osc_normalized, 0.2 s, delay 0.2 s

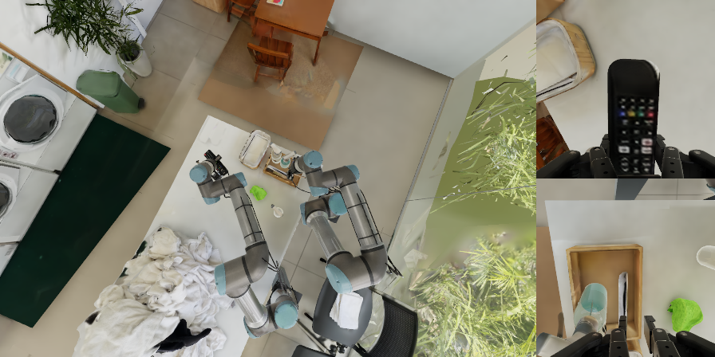R 310 -344 205, 24 11 -97, -4 99 10, 23. L 704 -210 142, 13 -37 -92, 36 88 -30, 51. Camera 300 -69 1551, 7 -14 -99, -89 -46 0

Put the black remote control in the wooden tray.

[0.000, 0.000, 0.000, 0.000, 0.000, 0.000, 0.48, -0.289, 0.077, 0.082, -0.146, 0.071, 0.000, 0.74]
